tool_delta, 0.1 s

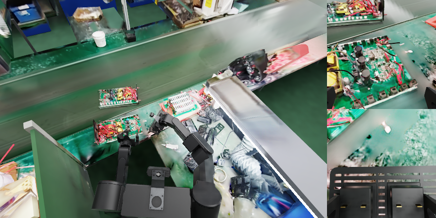R -16 1158 640, -41 87 28, 44 -8 89, 89. L -205 1131 545, 6 38 92, 100 -2 -6, 99. Camera 1227, 2 83 56, 100 -3 0

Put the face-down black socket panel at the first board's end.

R526513520503498498485 L498500500
